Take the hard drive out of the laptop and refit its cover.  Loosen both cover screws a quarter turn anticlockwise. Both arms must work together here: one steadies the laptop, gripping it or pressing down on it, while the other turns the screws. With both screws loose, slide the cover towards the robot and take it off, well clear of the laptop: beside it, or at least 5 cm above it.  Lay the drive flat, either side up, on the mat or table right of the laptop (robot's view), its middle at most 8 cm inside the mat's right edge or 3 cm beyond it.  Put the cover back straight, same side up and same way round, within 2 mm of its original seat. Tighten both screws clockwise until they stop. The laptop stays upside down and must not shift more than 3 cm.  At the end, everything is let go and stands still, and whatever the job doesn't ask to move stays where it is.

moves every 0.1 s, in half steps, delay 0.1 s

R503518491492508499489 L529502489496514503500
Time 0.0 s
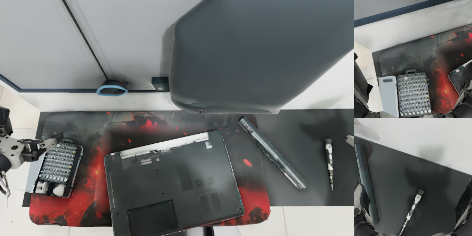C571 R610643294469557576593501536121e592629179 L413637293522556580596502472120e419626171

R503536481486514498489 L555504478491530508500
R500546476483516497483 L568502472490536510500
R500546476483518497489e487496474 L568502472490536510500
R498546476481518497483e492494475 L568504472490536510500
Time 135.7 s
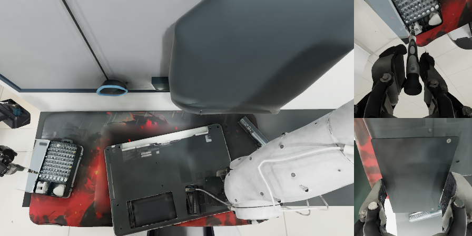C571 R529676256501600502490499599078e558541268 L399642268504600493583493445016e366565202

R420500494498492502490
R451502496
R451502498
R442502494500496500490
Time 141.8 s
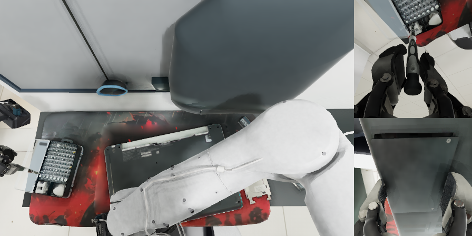C571 R475685242500600502478498598077e540586269 L399642268504600493583493445016e366565202

R498504500e508518497
R500504498
R500504498
R500504498
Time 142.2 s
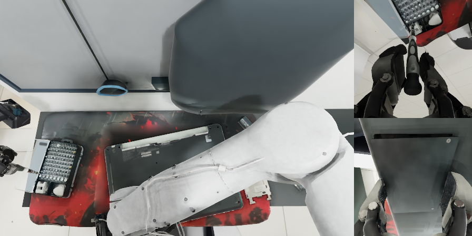C571 R475685243500600501478499598077e541588268 L399642268504600493583493445016e366565202

R500504498
R500504498
R500504498
R500504498
R500504498
R500504498
R500504498
R500504498
R500504498
R500504498
R500502498
R500500498
R499500496
R499500496
R499502496
R501506496
R499504496
R499504496
R501504496
R501504496
R499504496
R499504496
R501504496
R501504496
R501504496
R499504496
R499504496
R501504496
R501504496
R501502496
R499500496
R501500496
R501500494
R501502494
R500504498
R500504498
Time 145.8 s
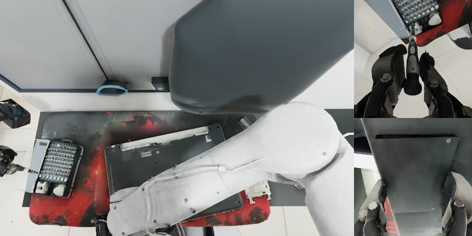C571 R475685242500600501478499598077e541588268 L399642268504600493583493445016e366565202

R500504498
R500504498
R500504498
R502504498
R502504498
R500504498
R500504498
R500504498
R500504498
R500504498
R502504498
R502504498
R500504498500500500514
R500504498500498500507
R500504498500498500505
hold
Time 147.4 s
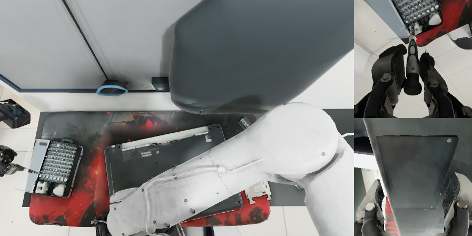C571 R475685242500600501478499597085e540588268 L399642268504600493583493445016e366565202

hold
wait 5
R499502506504502501500
R498502513508502501500
R500502510
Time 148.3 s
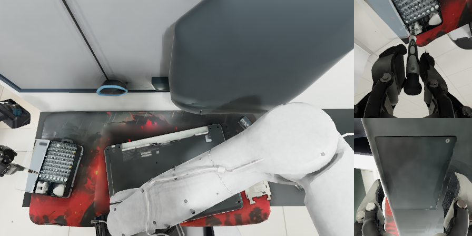C571 R474685242499600503479497598084e540588268 L399642268504600493583493445016e366565202

R501500508
R501500508
R502500510
R502500510e508508501
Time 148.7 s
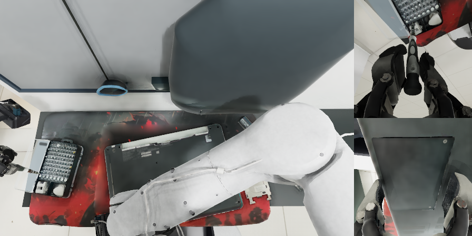C571 R474685243499600503478496598084e540589268 L399642268504600493583493445016e366565202

R502500512e508508501
R504500510
R504500510
R502500510
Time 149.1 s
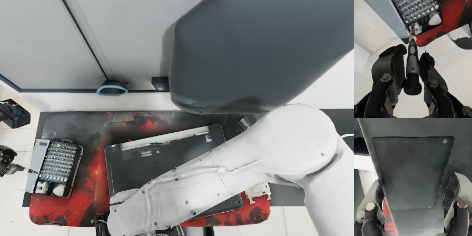C571 R474685243499600504478496597085e541589268 L399642268504600493583493445016e366565202

R501500508
R501500508
R501500506
R501500506
R501500504
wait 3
R500496500
R500492498
R487492504
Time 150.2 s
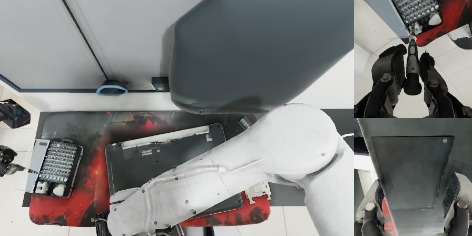C571 R475685244500600504478496598085e540589268 L399642268504600493583493445016e366565202

R474494504
R468494505500502502500
R477496496
R480496491
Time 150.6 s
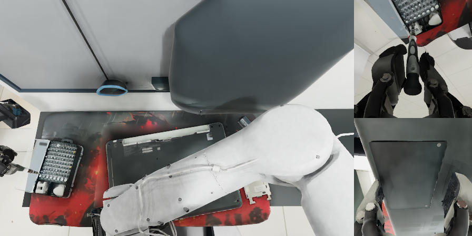C571 R472684247501600506479494598085e538589268 L399642268504600493583493445016e366565202

R481496495
R479496496
R479498496
R479498494
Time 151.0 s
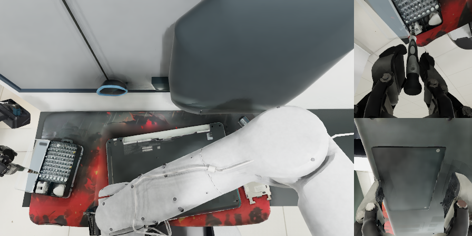C571 R469684248501600506480494598085e537589267 L399642268504600493583493445016e366565202

R481496493
R484498493
R488500492
R490500490
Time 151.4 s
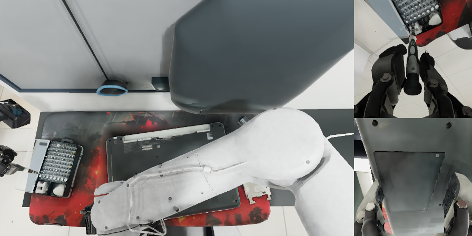C571 R468684248501600506480494598085e536589266 L399642268504600493583493445016e366565202

R492500489e502512498
R492498489e504510497
R492498491
R494498491
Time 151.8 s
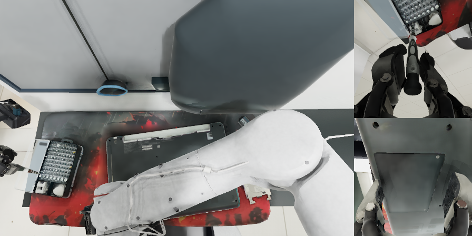C571 R467684248500600506480494598085e536590266 L399642268504600493583493445016e366565202

R494498491
R499498492
R499500494
R501500494
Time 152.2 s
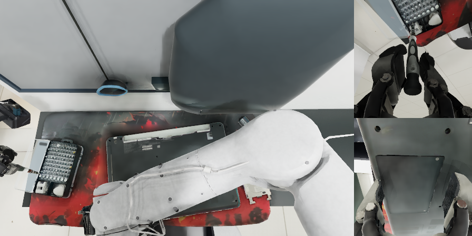C571 R467684248500600505480495598085e536590266 L399642268504600493583493445016e366565202

R501500496
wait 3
R500502500
R500504500
R500504498
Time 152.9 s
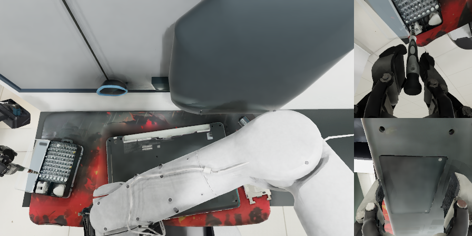C571 R467684247500600505479495598085e536591266 L399642268504600493583493445016e366565202

R500504500
R502504498
R501504496
R500502498498500500514
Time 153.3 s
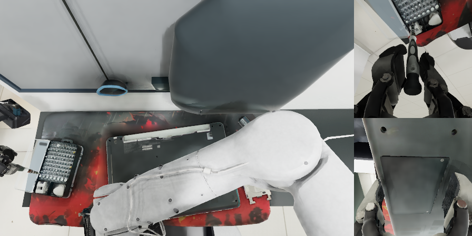C571 R467685246500600505480495598085e536591266 L399642268504600493583493445016e366565202

R500500498496500499514
R500500500494502499521
R498500502494502499513
R499500504496500499508
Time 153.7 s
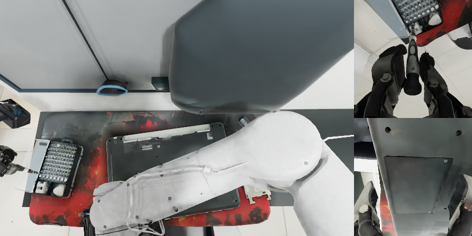C571 R467685246500600501480499598105e536591266 L399642268504600493583493445016e366565202

hold
hold
hold
hold
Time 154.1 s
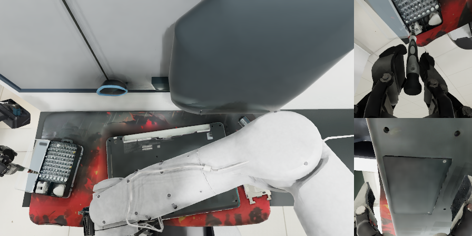C571 R467685246501600500480500598109e536592266 L399642268504600493583493445016e366565202

R500502500
R500504500
R500506500
R500506500
R500508500
R500508500
R500506500
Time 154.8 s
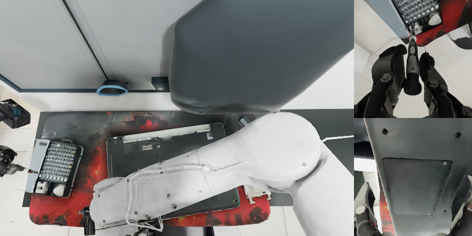C571 R467686246501600500480500598109e536592266 L399642268504600493583493445016e366565202

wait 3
R500502502
R500504502
R500504502
R500504502
R500504502
R500504502
R500504502
R500504502
R500504502
R500504502
R500504502
R500504502
R500504502
R500504502
R500504502
R500506500
R500506500
R502506498
R503506493
R505506491
R506506487
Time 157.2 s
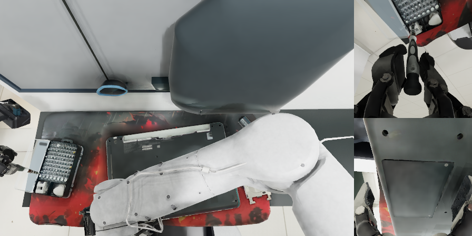C571 R467686246501600501480499598111e536593265 L399642268504600493583493445016e366565202

R505504485
R507504481
R507504483
R506504487
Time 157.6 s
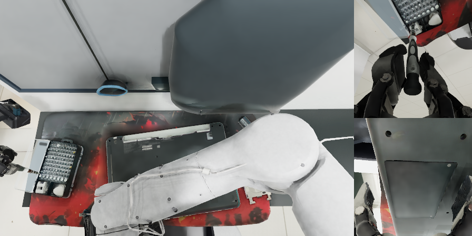C571 R467687245500600502480499598111e536593265 L399642268504600493583493445016e366565202

R506504489
R506504489
R506504489
R506504489
R506504489
R506504489
R507504491
R507504491
R506504489
R506504489
R507504491
R506506489
R506506489
R507506484
R509506482
R509506480
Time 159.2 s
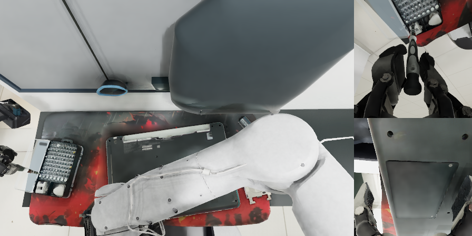C571 R467687245500600502480498598112e536593265 L399642268504600493583493445016e366565202

R510506478
R510506478
R510506476
R511506480
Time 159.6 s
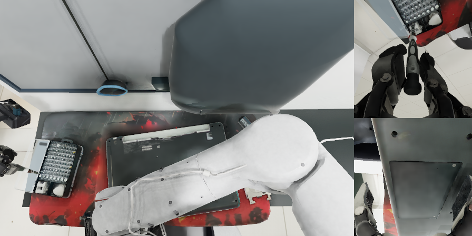C571 R467687243500600502480498598112e536593265 L399642268504600493583493445016e366565202

R509506482
R509506484
R509506484
R509506484
R509506484
R510506486
R510506486
R510506486
R510506486
R510506486
R510506486
R510506486
R505504493
R500500502
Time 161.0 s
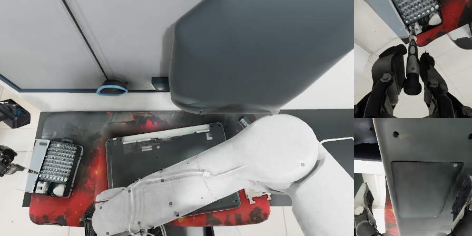C571 R467687243500600502480498598113e536593265 L399642268504600493583493445016e366565202

R500490502
R500480502
R500472500
R500470502
